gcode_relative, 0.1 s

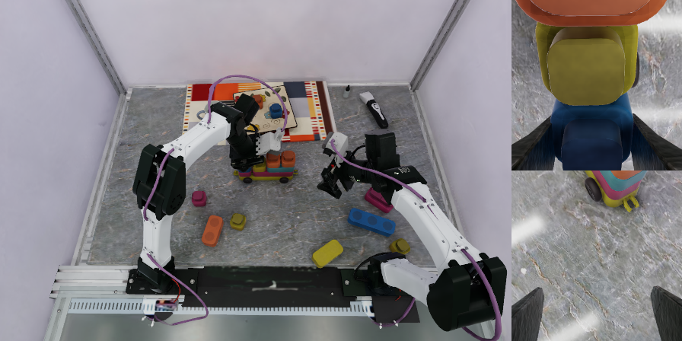R 258 -159 161, 41 71 -57, 87 -50 0, 67. L 350 73 80, 0 -34 -94, -100 0 0, 42. Camera -167 8 951, 49 3 -87, 1 -100 -3

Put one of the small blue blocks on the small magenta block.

T1 G91 G1 X-0.1 Y-0.1 Z-0.4 A0.0 B0.0 C0.0 S68.0
T2 G91 G1 X0.0 Y0.0 Z0.3 A-0.1 B-0.1 C0.0 S23.5
